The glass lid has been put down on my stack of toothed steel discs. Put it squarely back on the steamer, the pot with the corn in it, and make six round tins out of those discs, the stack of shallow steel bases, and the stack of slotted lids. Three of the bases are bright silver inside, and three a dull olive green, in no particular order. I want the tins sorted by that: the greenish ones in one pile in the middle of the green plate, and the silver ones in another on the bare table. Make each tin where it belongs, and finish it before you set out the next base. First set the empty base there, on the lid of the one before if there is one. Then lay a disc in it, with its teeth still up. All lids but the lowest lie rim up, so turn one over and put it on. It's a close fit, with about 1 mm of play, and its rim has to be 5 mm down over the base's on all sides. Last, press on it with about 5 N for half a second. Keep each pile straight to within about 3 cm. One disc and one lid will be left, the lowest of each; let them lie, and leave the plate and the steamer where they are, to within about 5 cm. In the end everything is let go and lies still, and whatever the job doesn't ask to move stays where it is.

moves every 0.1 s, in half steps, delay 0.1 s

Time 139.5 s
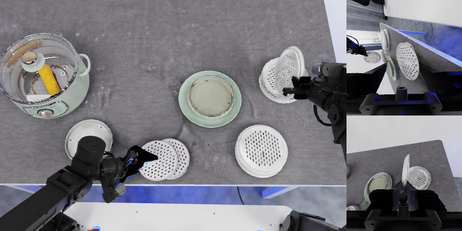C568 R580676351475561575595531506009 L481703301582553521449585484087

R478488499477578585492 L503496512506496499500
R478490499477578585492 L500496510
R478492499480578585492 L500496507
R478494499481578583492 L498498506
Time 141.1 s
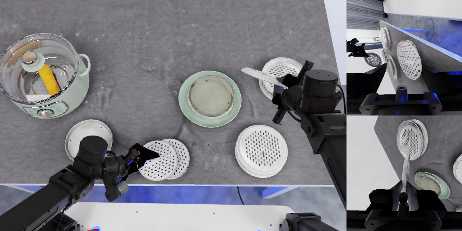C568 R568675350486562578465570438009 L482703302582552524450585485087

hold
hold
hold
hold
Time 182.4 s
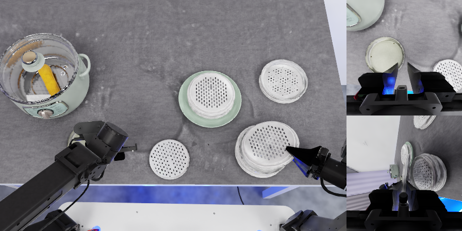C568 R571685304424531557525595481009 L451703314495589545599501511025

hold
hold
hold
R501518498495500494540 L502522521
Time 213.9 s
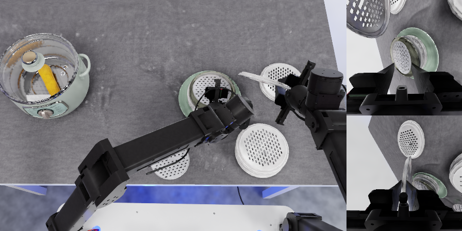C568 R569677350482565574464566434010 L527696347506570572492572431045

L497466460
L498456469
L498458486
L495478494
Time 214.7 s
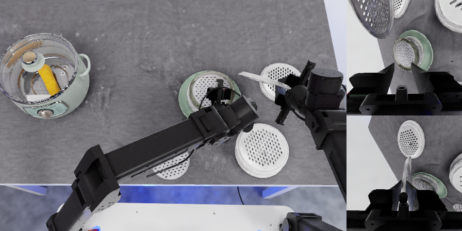C568 R569677350482565574464566434010 L527688342506571570491571430045

L497500498
L498500496
hold
hold
hold
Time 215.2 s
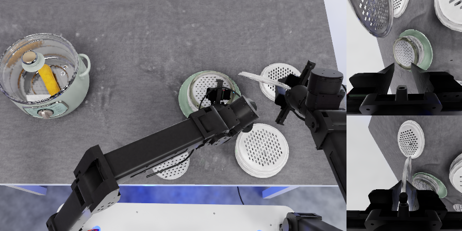C568 R569677350482565574464566434010 L526688342506571570491570429045

hold
hold
L500488500498500499540
L500472500500500500540
L470452483501498498530
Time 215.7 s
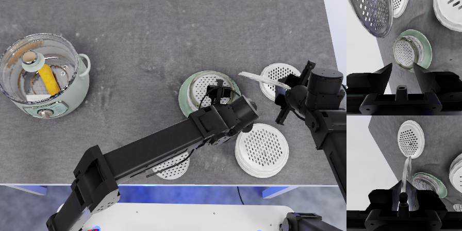C568 R569677350482565574464566434010 L527687342506572570491570429068

L439442465500494500511
L413428453500492500500
L404424449500490500500
R468488503505500486491 L400424443502490501500
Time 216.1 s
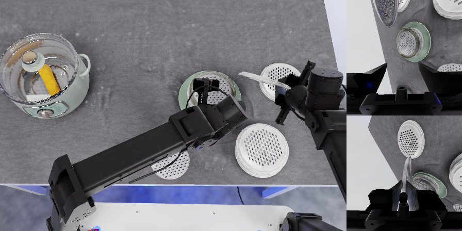C568 R569677350482565574464566434010 L515675335505572569494569428087

R438476506511500471491 L398424442502490501500
R404470506524502461491 L398424442500492503500
R392474505532506457491 L396424443500490503500
R384486492538508459491 L396426443500490503500
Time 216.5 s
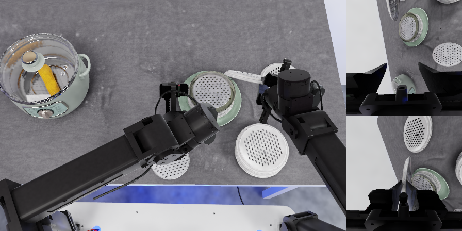C568 R555674350491560580479577440010 L496659324502572570498570428087

R387496484542512464491 L396426443500490503500
R402512475539512474491 L411438452500492503500
R413522470537512483491 L427446461503494502500
R454532481526510492491 L458472479
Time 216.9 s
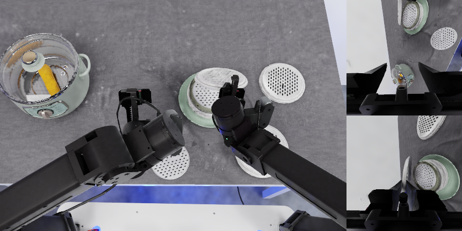C568 R532675346503540591497592460010 L479646314499572570501570428087

R486538492514508498491 L482488491
R507522500506508499491
R503510500
R504502498
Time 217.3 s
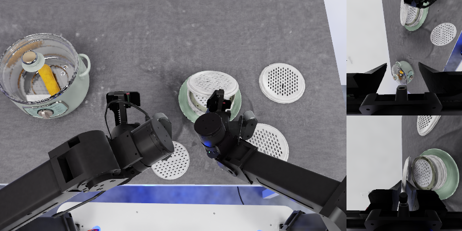C568 R528681345507532594498595468010 L475643312497571570502570429087

R504502498
R503502500
R504502498
hold
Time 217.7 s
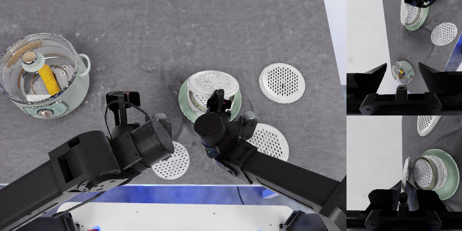C568 R528681345508532594497595468010 L475643312497571570502571429087

hold
hold
hold
hold
R500518500492500501540
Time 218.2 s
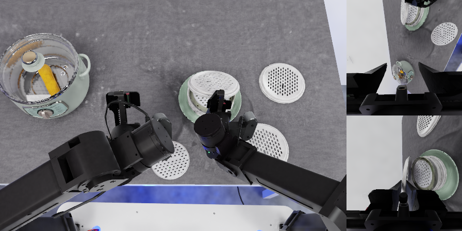C568 R528681345509532594498595468010 L475643312497571571502571429087

R498534499484500501540
R498540496474498501540
R498536493468498503522
R498528496462498504509
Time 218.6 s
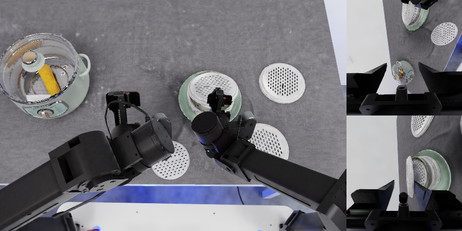C568 R528685344509541591497591459053 L475643312497571571502571429087

R500526500460498503500
R501528498458498503500
R502530497458498503500
R500532490455498504500
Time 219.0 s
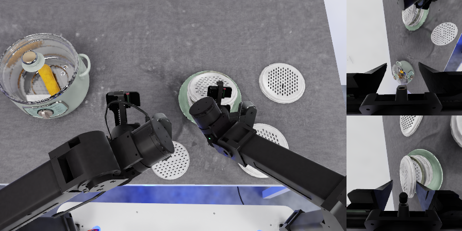C568 R528688345507560579494580440059 L475643312497571571502571429087

R501534486453498503500
R502538484450500503500
R504538485448500504500
R501536478448500504500
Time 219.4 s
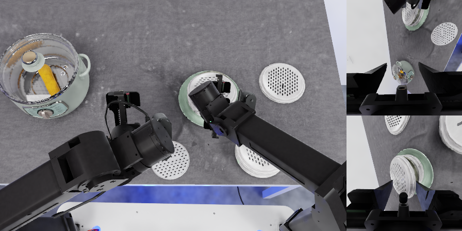C568 R528693344506580560493560421059 L475643312497571571502571429087

R501532471449498505500
R493528465460498503500
R489522464472500501500
R489512474484500501500
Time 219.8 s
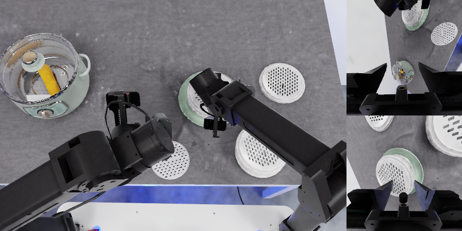C568 R527698341504592538492538408059 L475643312497571571502571429087

R496506485492500501500
R500504493
R501504496
R501502496
R501502496
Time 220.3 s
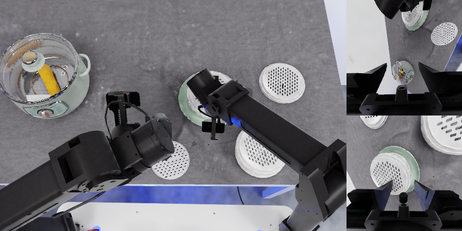C568 R526699339503594535492535407059 L475643312497571571502571429087

R501502496
R502502497
hold
hold
